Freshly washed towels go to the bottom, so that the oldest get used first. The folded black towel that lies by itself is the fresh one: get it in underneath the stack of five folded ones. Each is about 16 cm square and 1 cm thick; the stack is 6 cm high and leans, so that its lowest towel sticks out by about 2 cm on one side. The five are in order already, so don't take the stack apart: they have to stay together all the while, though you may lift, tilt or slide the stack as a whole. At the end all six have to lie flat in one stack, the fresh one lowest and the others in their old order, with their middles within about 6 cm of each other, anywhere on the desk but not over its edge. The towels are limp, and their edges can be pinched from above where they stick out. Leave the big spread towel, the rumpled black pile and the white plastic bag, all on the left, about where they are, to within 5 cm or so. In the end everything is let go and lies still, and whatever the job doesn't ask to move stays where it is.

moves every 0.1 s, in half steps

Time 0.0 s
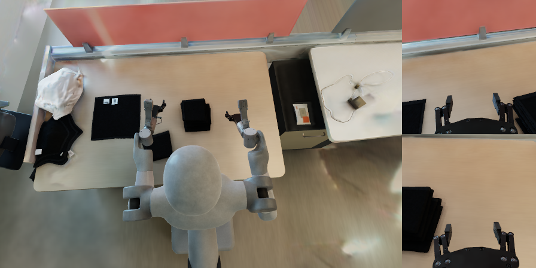C572 R538780372483559579598501521072e570770249 L427782391509529595600501491071e422774250

R492506497502494498500 L495506491494500497500
R485512494503488494500 L490512483488500495500
R469530487503472486491 L474522465473498487492
R454540481508460483491e595450500 L463532448462496480492
R450552475509452477487e599440511 L454532439456496477488
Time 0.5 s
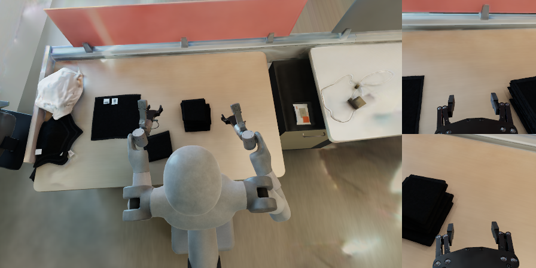C572 R529784369469556577590491542063e583763249 L423789382513550586599486493063e420773249

R447558472509448475491 L451538434452496475492
R444556474511448475488 L447534436454496475488
R444552478511448475491 L449536436454496475492
R444550478511448475488 L449538436452496477488
R446548482513448475491 L440554419440498475492e315404496
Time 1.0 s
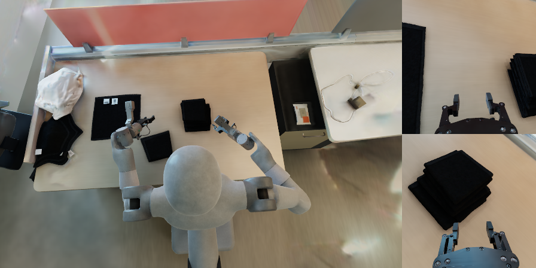C572 R513798362447558562556469577046e597753258 L414797369525572565593464504045e405767251

R444546482513448477488 L432564402429498472488e309374503
R443544484513448477491 L419568389421496467492e315352514
R443542486512450479488 L410568382417494467489e332338526
R445538488512454481492 L400566381417492469492e355326543
R453530491512462485491 L399554397428490476491e388338550
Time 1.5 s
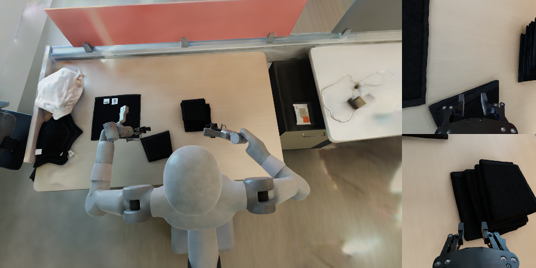C572 R498810356435564541510453588030e596752271 L407809350546585526583448522029e378745255

R460522494509468487494 L400538421445488486495e426362552
R474514497505480490495 L434522457468492495500e465414541
R484506500502488496500 L466510480484498498500
R492504501502494498500 L490502495
L496498500
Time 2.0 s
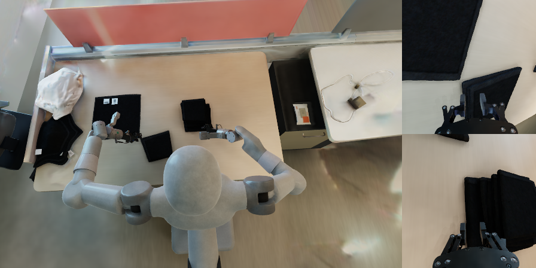C572 R493814355433566534494450586025e593753276 L396814342550586509579451536026e369728263

hold
hold
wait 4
R496512504 L504514504
R493522507 L505524507
R491522507 L509524507500502498500
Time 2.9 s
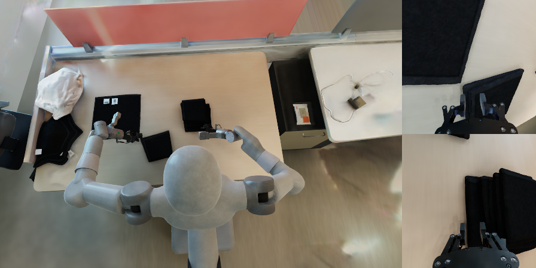C572 R493817356434566534494450586025e591754277 L397816343550586509579451536026e370729264

R491516507 L508520505
R493510505 L506512503e498490514
R495506508 L506508505e498486514
R497506510 L504508504
R497508512 L509508507
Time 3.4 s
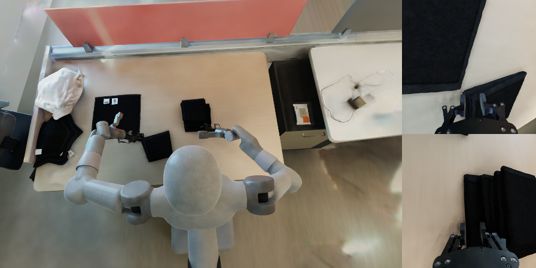C572 R491819358434566535495450586025e589755278 L399819343550586509579450535026e370728267

R497508510 L510508505
R500506504498500500495 L504506504500500500495
R502508498498500500495 L502504502500500500495e497486512
R504508498500500500490 L502502502500500500490e497482512
R504508498500500498490 L496502500500500502490
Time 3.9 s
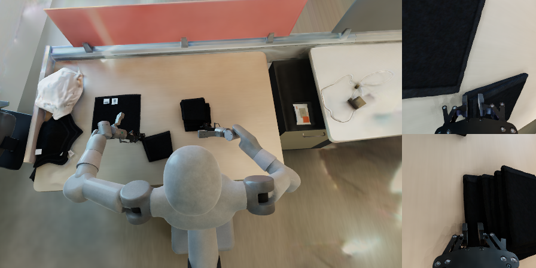C572 R491820359433566534495449586018e588756279 L400820344550586508579450535019e370727269

R502506498498500498491 L500500502500500500491
R500502498498500500493 L500500500500500500493
R500502498500500500494 L500502500500500500495
R502502498500500500495 L500502500500500500495
R500502498500500500505 L500500500500500500505
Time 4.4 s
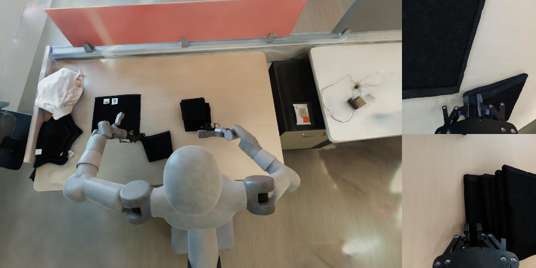C572 R491820359433566535494450586013e588756279 L400820344550586509579450535015e370727268

hold
R500498498496500500490 L505500494500494500490
R500494500492500499490 L511500489500490500490
R500490502490500499490 L526502469500478500490
R499486506492500499490 L539502456500466500490
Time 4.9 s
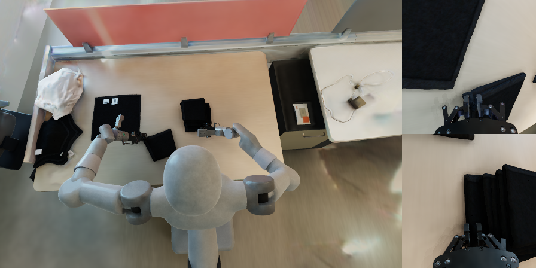C572 R491820359434569530494455589012e588755280 L403820342549586517573449546013e368724263

R499484508490500501490 L545506438496462502490
R499482508490500501490 L551504435496460500490
R499480510490500499490 L557504436498460500490
R497480510490500499490 L559502442498458500490
R497478512490502501490 L567502443498452498490e519550401
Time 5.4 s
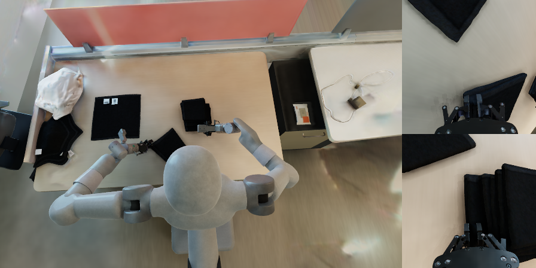C572 R491817359435572522493465594012e587754284 L415820331539586533554450568013e366722246

R497478512490502501490 L573504435498446498490e522542412
R499482512494500501490 L577504436496444498490e526546424
R499484510496500502490 L582504445496454496490
R499488508 L580500464498458496490
R497492508 L584500467498458496490e570596447
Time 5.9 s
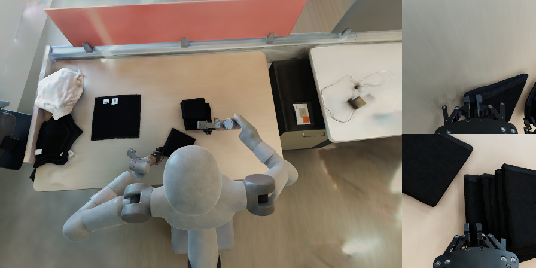C572 R491815359434573518494471595012e586754286 L432820320520586547518450585012e375737232

R497494508 L591498480498458496490e589610457
R497494506 L598500488499456494490
R500494504 L595498516501462494490
R500496504 L594498538501468494490
R500496502 L581498555500474496490
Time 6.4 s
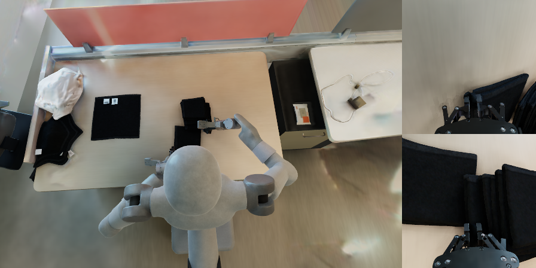C572 R491814360434573518494470595012e586754286 L453821323503586551486450586012e397762233

L572496560500480496490e601564553
L544496557502486498490e583544535
L527500547500492498490
L506500539
L502498534e531512513
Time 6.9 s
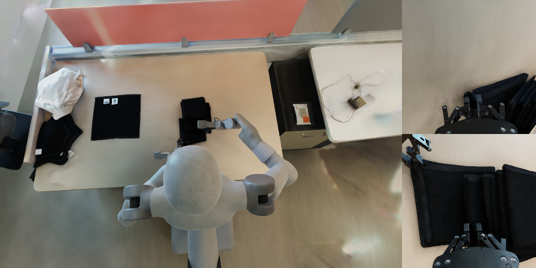C572 R491814360434573519494470595012e586754286 L461820335499586551479450584012e412771243

L501500530e533510508
L501500530500496498490
L499500530
L499498532
L499498532
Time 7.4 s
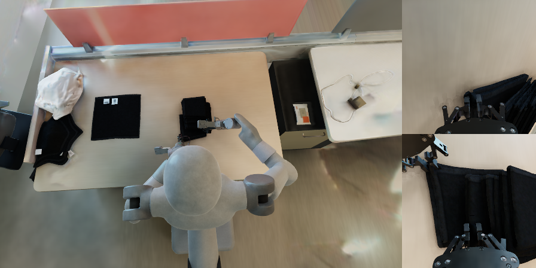C572 R491814360434573519494470595012e586754286 L462821342499586551478450584012e417773246

L498498534
L498498538e522506522
L496498540e523504525
R498506498504500498490 L496498540
R498508496508500499490 L496498540
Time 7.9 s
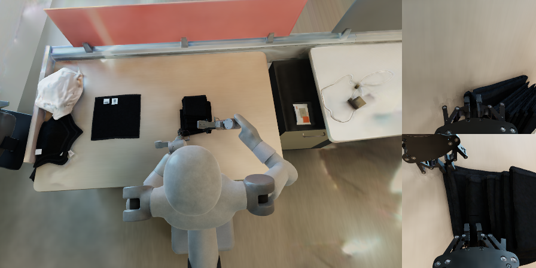C572 R491814361435573520494469595012e586754286 L461821350499586551478450584012e421773252

R499510492512500501490 L497498532
R501512492514500502490 L498500522
R501514490514498502490 L497500512
R501512494514498502490 L497500506
R500510496512500501490 Le491496511
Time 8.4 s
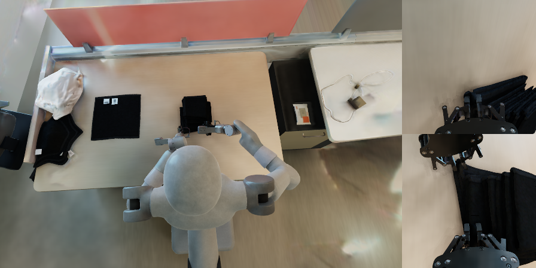C572 R491817360434569529494456590012e588755281 L461821355499586551477450584012e422773255

R498508496512500501490 Le489496511
R498506496506500501490
R498502496
hold
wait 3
R500498500500500500514 L500498500500498502514
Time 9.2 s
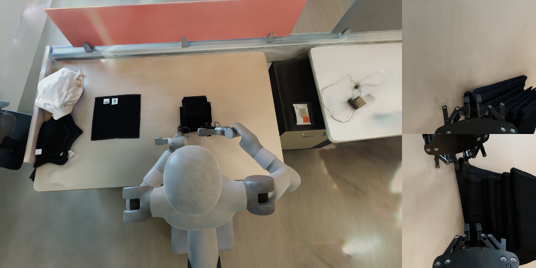C572 R491817359433568532494453588012e589755280 L461820355499586551477450583012e420773256

R500496500500500500512 L500496500500498502512
R499470494502498504509 L497484490500502500510
R495442489501494510500 L490472479
R489418511504492515500 L462458478500512500506
R484404535508492515500 L440450481500520500506
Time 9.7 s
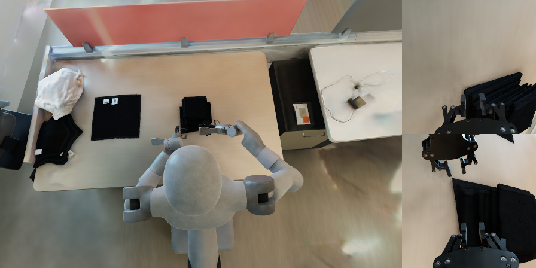C572 R489805358427562529494452588022e589753281 L456814352502586551483450585026e413771254

R475418580507496509500 L423446488502520502509
R468442613 L429450486500522500507e409458486
R463476619 L447464490500516500506e422460496
R464502607 L458472497502508504500
R477536562 L484486496
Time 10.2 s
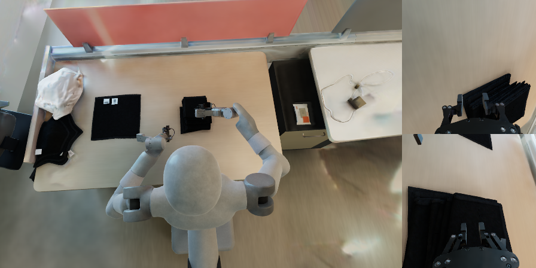C572 R482799380425559529494450587022e578753295 L443805349509586550494450587035e396764252

R485550529 L496494500
R498540500 Le474482513
R503514488 Le468476517
R508510481 L496498502
R510510483
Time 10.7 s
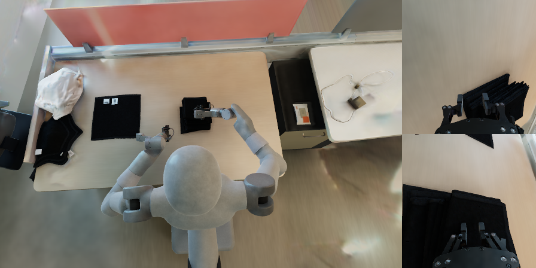C572 R481804382424558530494449586022e575754296 L443804349509586550495450587035e392761254

R512508483
R512508483 Le472476513
R510488483 Le468474517
R508466483 L494498501
R506446460
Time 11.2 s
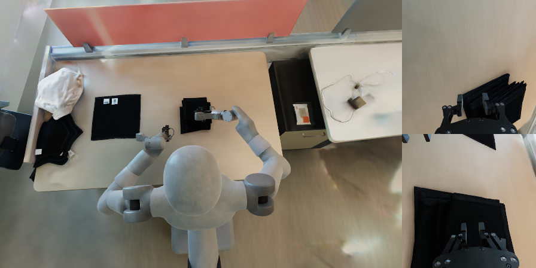C572 R482799376425559529495450586022e580754292 L443804349509586550495450587035e389758255

R507440436
R507456434
R506470446 Le483484510
R506482466 Le483484510
R504488480
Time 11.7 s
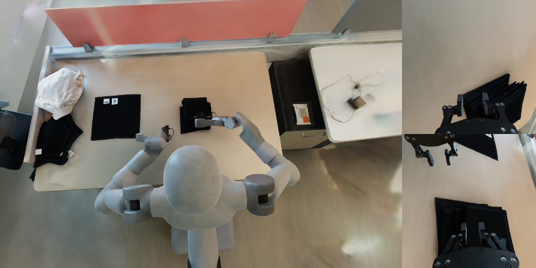C572 R483790363425559529494450586022e588752286 L443804349509586550495450587035e388756257

R505496494
hold
R502498504
R502498504
R502498504
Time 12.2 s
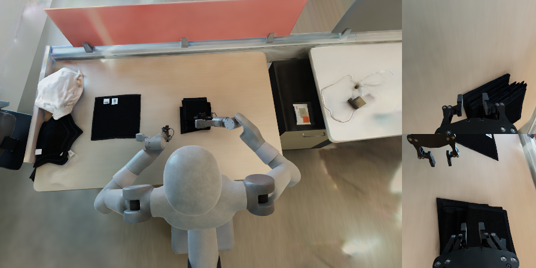C572 R483790363425559529494450586022e589752285 L443804349509586550495450587035e387756257

hold
hold
hold
hold
hold
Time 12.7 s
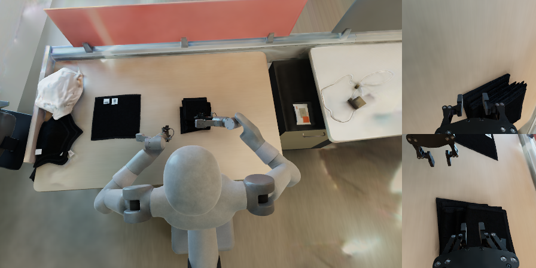C572 R483790363425559529494450586022e589752285 L443804349509586550495450587035e387756257

hold
hold
hold
hold
hold
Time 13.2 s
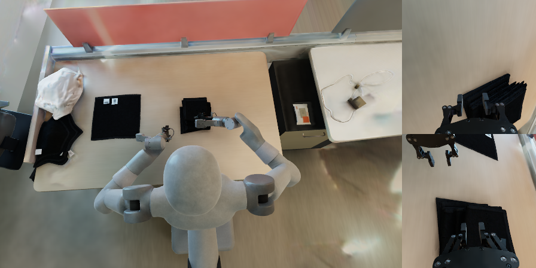C572 R483790363425559529494450586022e589752285 L443804349509586550495450587035e387756257

hold
hold
hold
hold
hold
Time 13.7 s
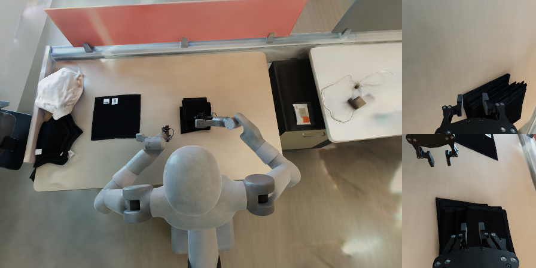C572 R483790363425559529494450586022e589752285 L443804349509586550495450587035e387756257

done
